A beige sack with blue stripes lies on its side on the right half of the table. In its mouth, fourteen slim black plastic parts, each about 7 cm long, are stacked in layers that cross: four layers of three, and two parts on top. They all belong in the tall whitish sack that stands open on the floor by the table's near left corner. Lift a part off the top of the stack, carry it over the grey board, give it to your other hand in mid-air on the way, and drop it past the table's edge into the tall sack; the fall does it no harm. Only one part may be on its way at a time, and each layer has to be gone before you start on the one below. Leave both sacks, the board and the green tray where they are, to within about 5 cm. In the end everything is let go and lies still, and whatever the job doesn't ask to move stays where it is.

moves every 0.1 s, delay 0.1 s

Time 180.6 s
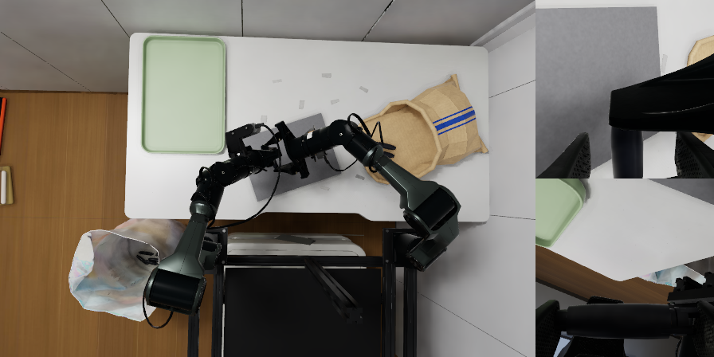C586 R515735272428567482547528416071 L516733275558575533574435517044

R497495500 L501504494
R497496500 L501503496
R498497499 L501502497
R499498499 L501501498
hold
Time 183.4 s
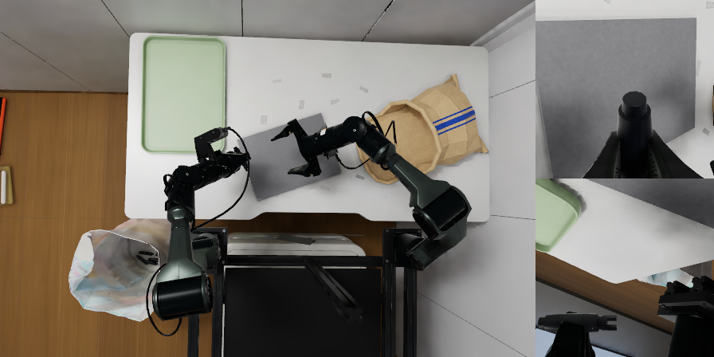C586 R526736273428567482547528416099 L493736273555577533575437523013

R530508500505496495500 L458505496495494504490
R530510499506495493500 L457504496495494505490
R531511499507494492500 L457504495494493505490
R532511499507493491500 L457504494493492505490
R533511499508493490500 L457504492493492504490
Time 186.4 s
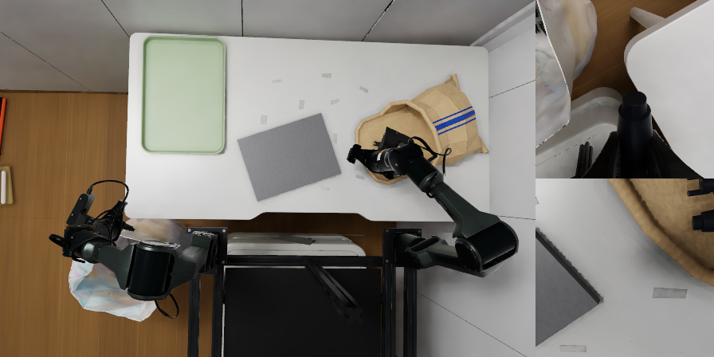C586 R591756270491599505593510464099 L407753223502600504545496589013

R530511505509492491500 L475504458493490507490
R529511505509492491500 L476504458493491507490
R529512505509493492500 L478504457493491507490
R528512505508494493500 L479503456494492506490
R527512504507495494500 L480503456495493506490
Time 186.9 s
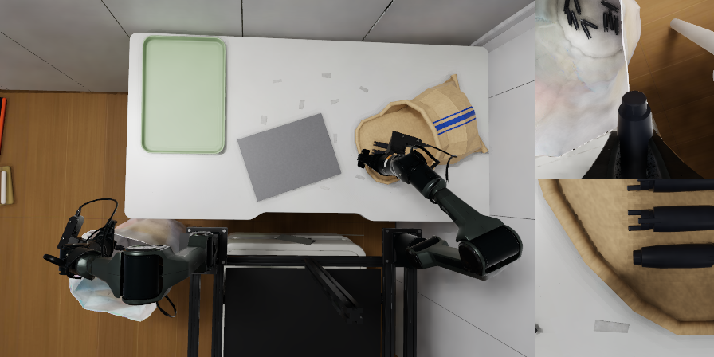C586 R601760270501599512596503474099 L400755209496600496535506594013

R524511504505496495500 L481502460495494505490
R518508503504497497500 L485501469496496504490
R513506503504498498500 L487500474497498503490
R511506502503498499500 L489500476498499503490
R510505502 L489500478498500502490
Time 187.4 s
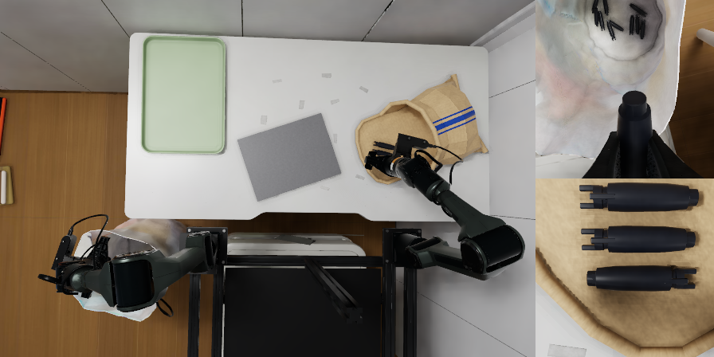C586 R608763270505598517597499477099 L396757196493599491527511596013

R509505502 L490500480
R507504501 L491499483499500502490
R506504501501498499500 L493499487
R505504500501497499500 L493499488
R506504500501497499500 L492499488
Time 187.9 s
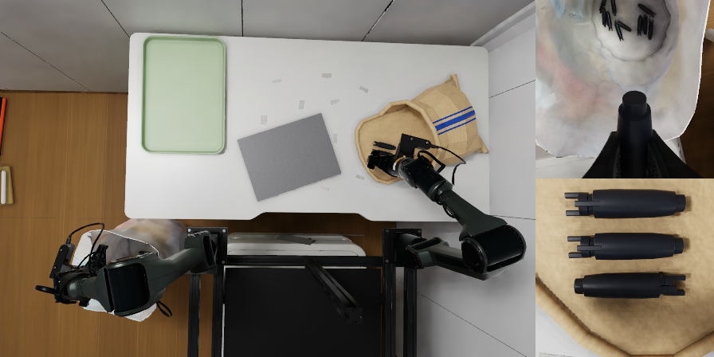C586 R610764271505598518597500475099 L394758191492599490528511595013

R506505500501497498500 L491498487
R506505500 L492498487
R505504500 L493498490
R504504500 L494498493
R504504499 L495498495
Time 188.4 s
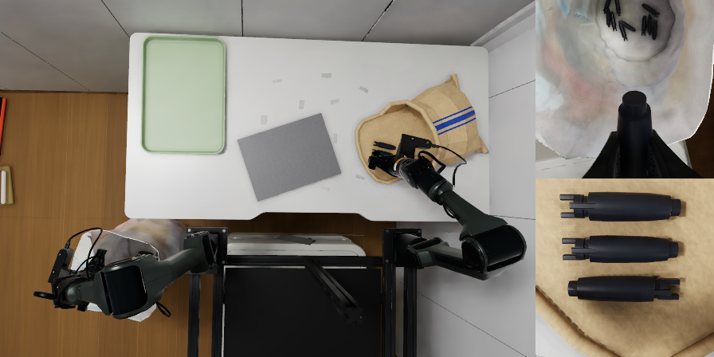C586 R611764271505598518597499477099 L393758188492599490528512595013

R504504499 L495498496
R503504499 L495498496
R502503500 L495498496
R501502500 L495498496
R501502500 L497499498
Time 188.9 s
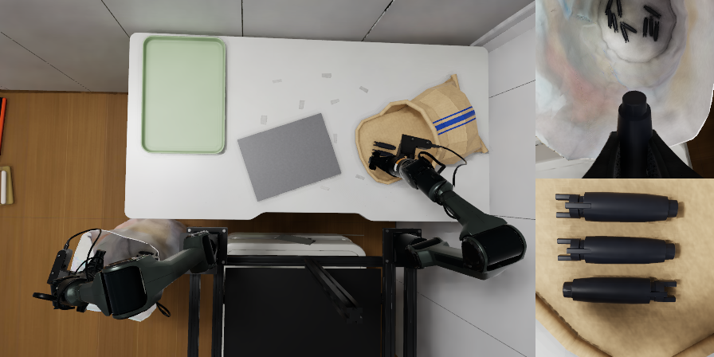C586 R612765271506598519598499478099 L392758187491599490528512595013

hold
hold
hold
hold
R500504500 L500500500499499500533
R500507501 L500500500499499500533
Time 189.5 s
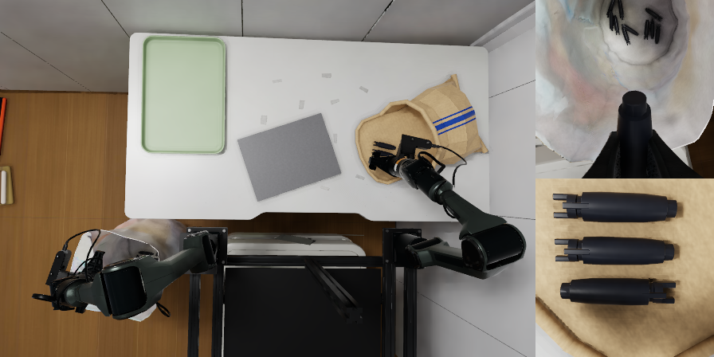C586 R612765271506598519598498478099 L391757187491599490527512595020

R500511502 L500500500500500500524
R500512503 L500500500500500500505
R500511503
R501509503
R501508503
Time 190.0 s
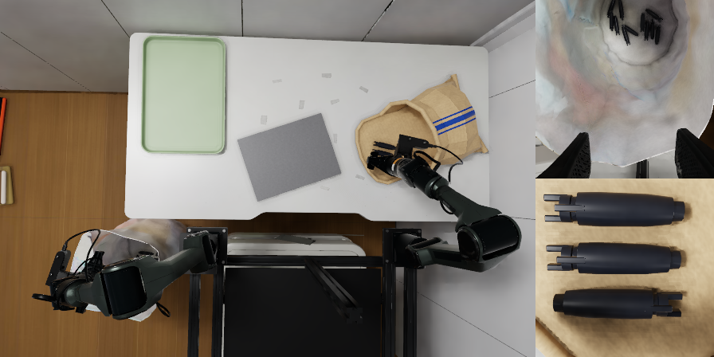C586 R612770272506598519598498478099 L391757187491599490526512596044

R500508502
R500508502
R500507502
R500504501
hold
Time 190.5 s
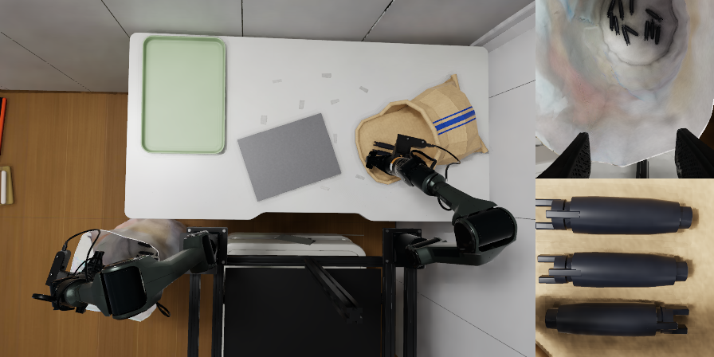C586 R613773272506598519598498478099 L391757187491599490526512596044

hold
hold
R500500500500501500460 L502499507
R500500500500501500460 L504498514
R500500500500500500460 L508496527501501499500
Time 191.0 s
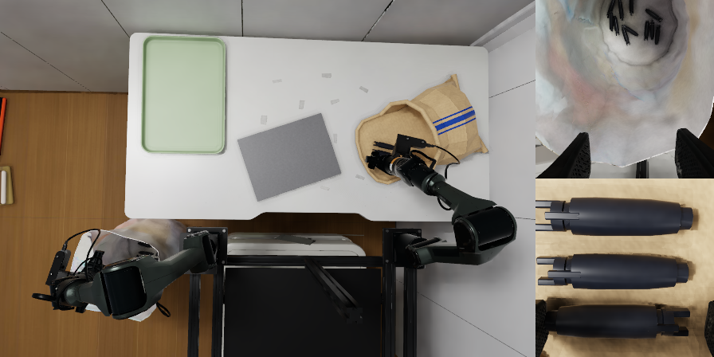C586 R613773272506598519597499478078 L391757188491599490527512596044

R500500500500500500460 L513493536501502499500
R500500500500500500460 L516492540502503498500
R500500500500500500460 L518492541503503496500
R500496500 L520493541505505495500
R500491500 L522493542506505494500
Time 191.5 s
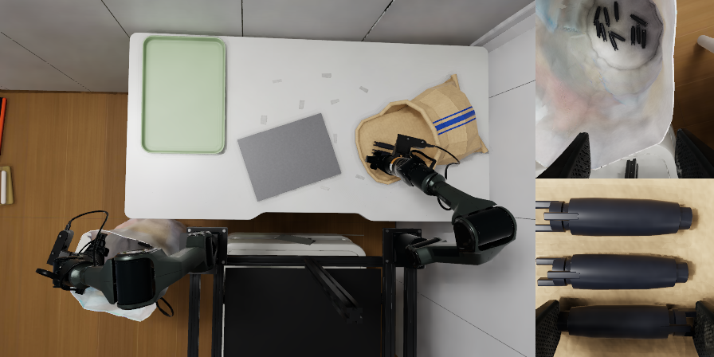C586 R613773272506598519597499478071 L394755202490599492533511594044

R500482500 L523493543507506493500
R499473501 L524493542507507493500
R495467502500501502490 L526492541507508493500
R491465503500502503490 L527492541507508493500
R484466503498503504490 L528492540507508492500
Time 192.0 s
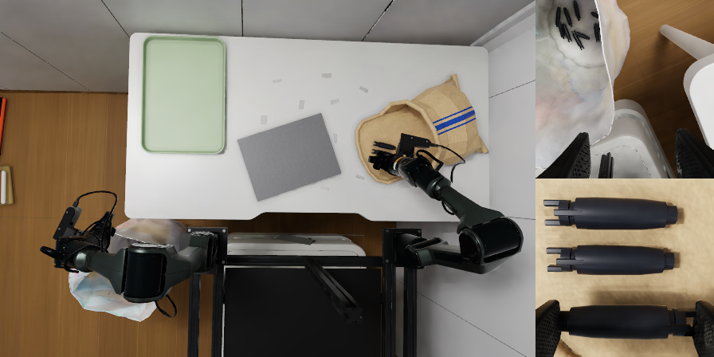C586 R613766272506598518597498478071 L400751218496600500543501590044

R479469502497503505490 L529492540507508492500
R473473501496504507490 L531491538507509493500
R469476500495505509490 L531491538507509493500
R467480500494506510490 L533491536507509493500
R465483500493507511490 L534491535507508492500
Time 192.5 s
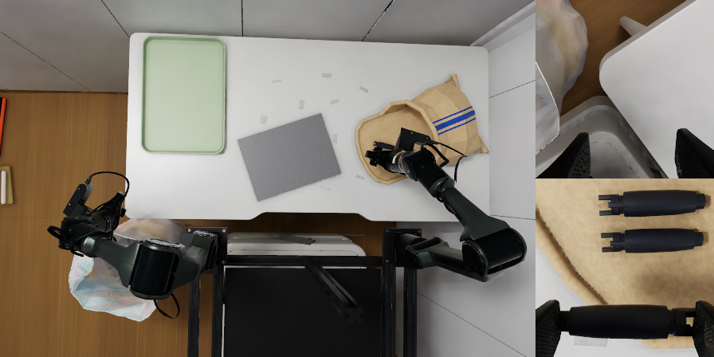C586 R605757272500599512596504471071 L409748234504600509554490584044

R464485500493507511490 L536491534507508492500
R464488499492506511490 L537491533507509492500
R463489498492507511490 L539491531507509492500
R463489498492507511490 L540490530507509492500
R463488498492507511490 L541490528507509492500
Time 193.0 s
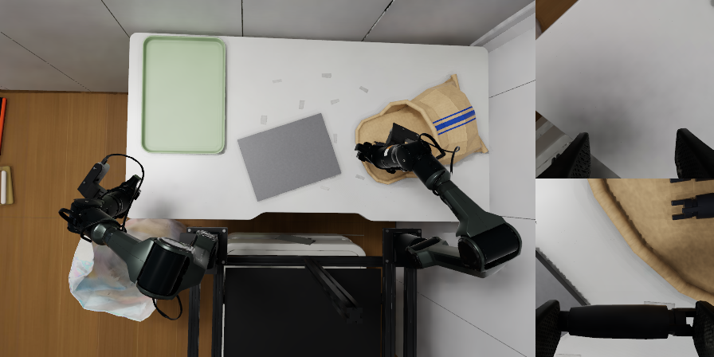C586 R592753273487599504592514462071 L421744248513598517563479575044

R463487498492507511490 L542490527507509493500
R463487498492507511490 L543490524507509493500
R463487498492507511490 L544490523507509492500
R462487498491507511490 L545490521507509492500
R462487498491507511490 L546490520507509492500
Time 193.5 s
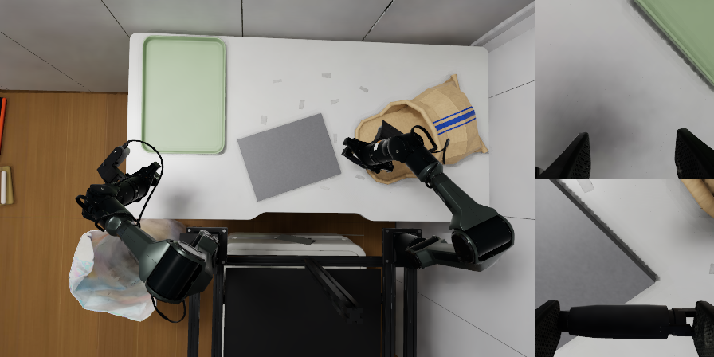C586 R579750273474597496585521452071 L435740259522595524570468564044

R462487498491507511490 L547490518506509492500
R462486498492507511490 L548490516506509492500
R462486498492507511490 L548490514506509492500
R462485497492507511490 L548490512506509492500
R462485497491507512490 L549490510506509492500
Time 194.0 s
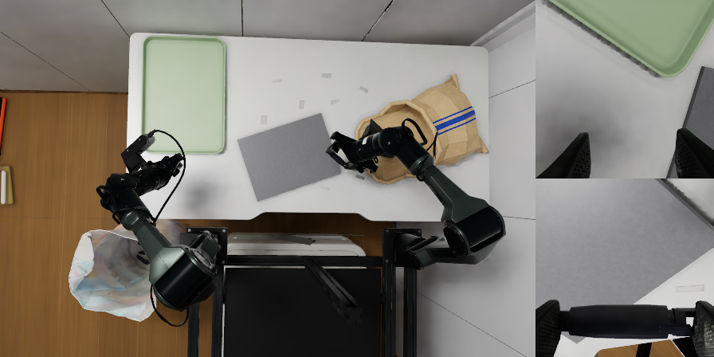C586 R564747273460591490576526440071 L453736267533590529575456550044

R462485497491507512490 L549490509506509492500
R462485498492507512490 L549490507506509492500
R462484498492507512490 L549490506506509492500
R462484498492507512490 L548490504506509493500
R462484498492507512490 L548490504507508493500
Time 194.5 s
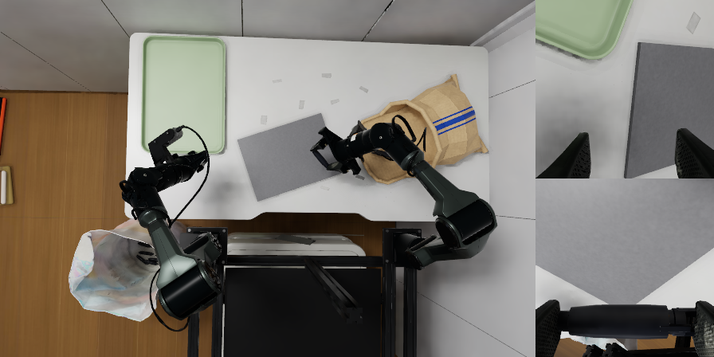C586 R551744272447583485565529430071 L472732270545584530577447535044

R461484498492506512490 L547491503507507493500
R461483499492506512490 L546491502506507493500
R461483500492507512490 L546491501506506494500
R462482500492507512490 L545491500505506495500
R462482500494506511490 L545492499504504495500
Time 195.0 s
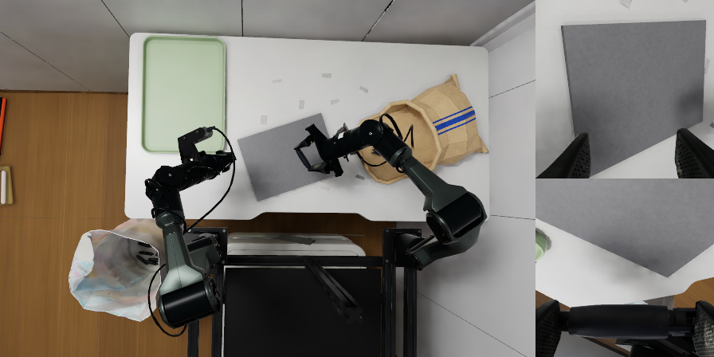C586 R537741272435574482554528421071 L490729271554578531577439520044

R462482501495506510490 L545492498502503496500
R462482501496505508490 L545495498501501496500
R464483501497504506490 L541498498500499497500
R472485501498502505490 L529499499500498498500
R477487501499501504490 L522504501
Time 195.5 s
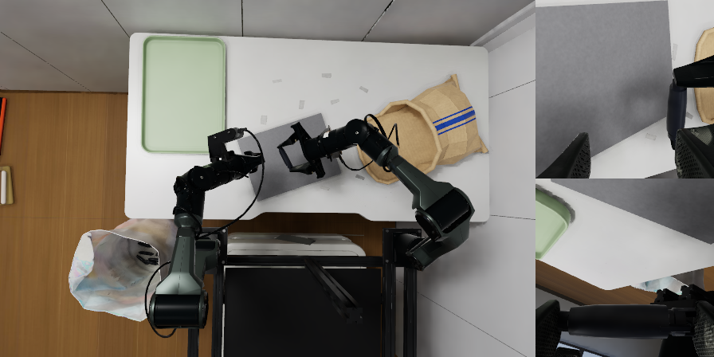C586 R526738272429568482548528417071 L506727271557576530576437515044

R479487501500501503490 L518508502
R481487501 L517511503
R483488501 L515512502
R486490500 L511510500
R489491501 L508509500
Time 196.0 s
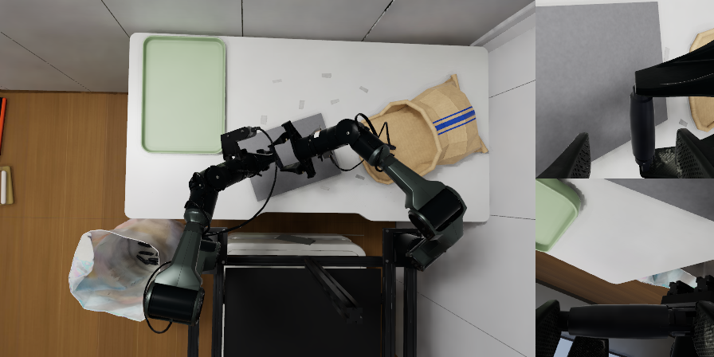C586 R519736272428567482547528416071 L513730273557575532576436515044

R490491501 L507509500
R490491501 L507510499
R490491500 L506510499
R491491500 L506510499
R492492500 L505508499
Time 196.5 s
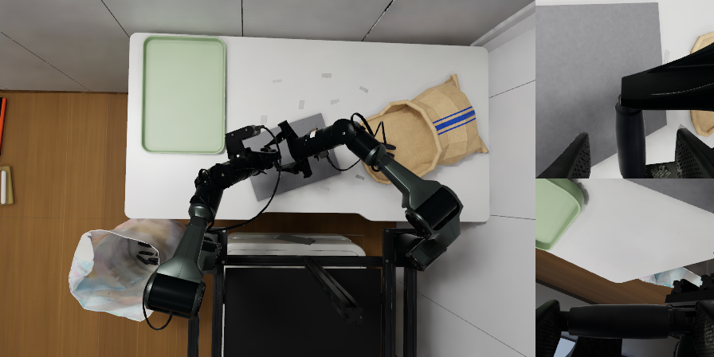C586 R517736272428567482547528416071 L516732274557575532575436516044

R494492501 L503506497
R495492501 L501504496
R495492501 L501503496
R495492501 L501503496
R496493500 L501503496
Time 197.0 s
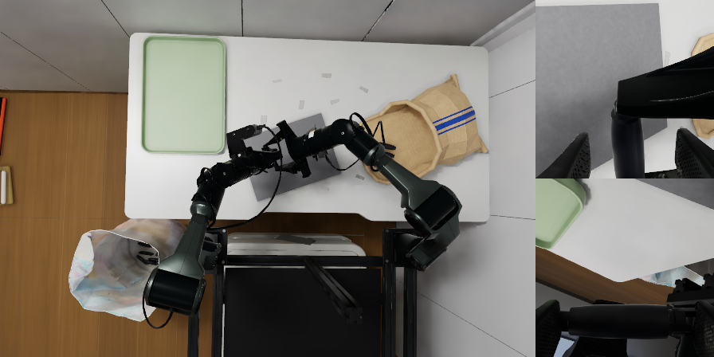C586 R516735272428567483546528416071 L516733275557575532575436516044

R498496499 L501503497
R499497499 L501502498
R499498500
R499498500
R500498500
